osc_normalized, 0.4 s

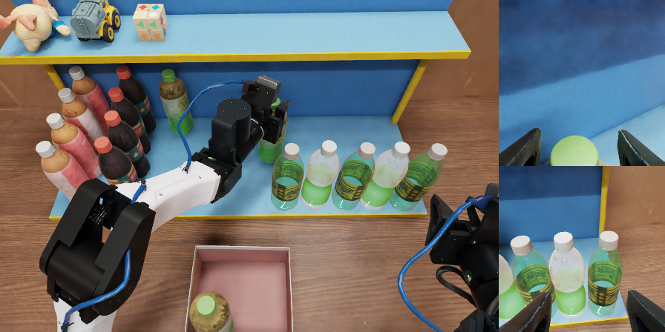R 262 -334 277, 96 -9 -28, -10 -100 0, 50. L 550 -79 218, 85 -51 -12, -51 -86 0, 50. Camera 24 -21 741, 56 0 -83, -2 -100 -1

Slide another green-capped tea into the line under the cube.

[0.000, 0.000, 0.000, 0.000, 0.000, 0.000, -0.09, -0.002, 0.004, -0.003, -0.005, -0.001, 0.000, -0.08]
